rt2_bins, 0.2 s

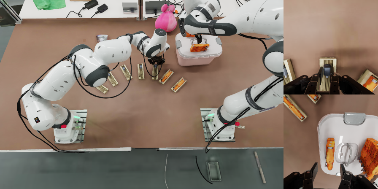R 478 -371 279, 3 -43 -90, 100 8 0, 53. L 428 -106 38, -1 0 -100, -13 -99 0, 17. Camera -233 21 1052, 38 -1 -93, -2 -100 0

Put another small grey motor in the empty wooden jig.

0 128 129 139 128 128 128 97 126 125 126 128 128 128 255
